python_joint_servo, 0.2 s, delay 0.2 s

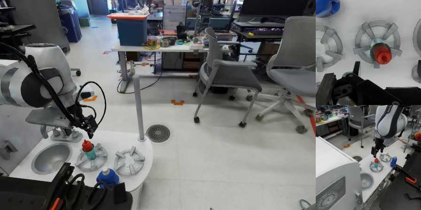R joints 0 49 0 -116 0 166 0, 554 1 164, -1 0 -100, 1 100 0, 88. Camera 194 -351 622, 79 11 -60, 14 -99 1
arm.servo_j([-0.001, 0.861, -0.001, -2.032, -0.001, 2.898, 0.001])
arm.gripper.move(0.088)

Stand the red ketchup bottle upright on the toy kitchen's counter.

arm.servo_j([0.000, 0.870, -0.004, -2.022, 0.000, 2.903, 0.007])
